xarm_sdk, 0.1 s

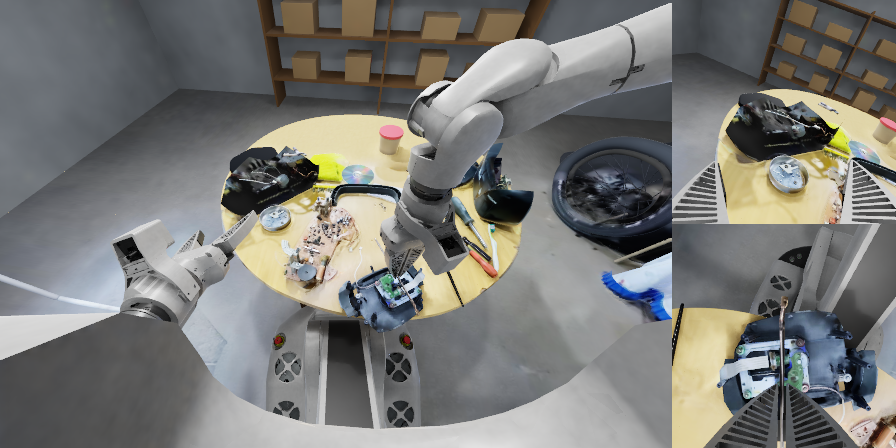R 152 -109 93, 0 1 -100, -34 94 1, 4. L 213 252 175, 93 -1 -38, 12 -94 33, 119. Base. Head 0 50. Camera -115 23 572, 64 0 -77, 0 -100 0
right.set_servo_cartesian([152.4, -109.5, 93.1, 179.5, 0.0, -159.9])
right.set_gripper_position(26)
left.set_servo_cartesian([213.5, 252.2, 175.0, 139.1, -60.1, 44.2])
left.set_gripper_position(844)
base.move(0.0, 0.0, 0.0)
head.move(0.0, 50.1)

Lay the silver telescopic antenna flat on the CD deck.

right.set_servo_cartesian([144.1, -95.5, 81.3, 180.0, 0.3, -159.2])
right.set_gripper_position(7)
left.set_servo_cartesian([213.3, 252.2, 175.2, 139.1, -60.1, 44.2])
head.move(0.0, 49.9)
